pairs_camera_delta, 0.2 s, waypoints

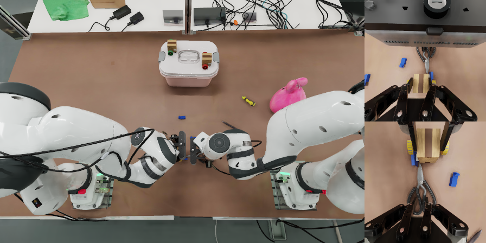R 131 184 903, 1 32 95, 1 -95 32, 25. L -7 157 875, 43 30 85, -1 95 -32, 43. Camera 932, -1 -32 -95

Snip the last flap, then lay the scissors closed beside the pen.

R: position x=+0 y=+0 z=+0 rotation rx=+0.0 ry=+0.6 rz=-0.2 grip=-25 | L: position x=+2 y=-3 z=+0 rotation rx=+0.0 ry=+0.1 rz=-0.4 grip=-40
